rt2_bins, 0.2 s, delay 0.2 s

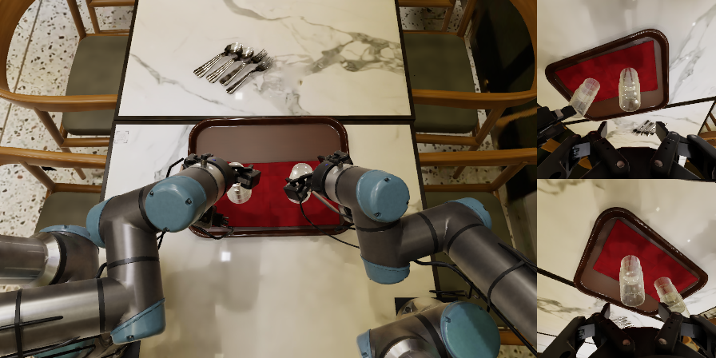R 344 -88 169, 47 32 -82, -58 81 -1, 88. L 343 75 214, 55 -17 -82, 27 96 -1, 87. Camera 25 -6 978, 35 0 -94, 0 -100 0

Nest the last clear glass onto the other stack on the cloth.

0 128 128 137 128 128 128 0 128 128 128 128 128 128 1
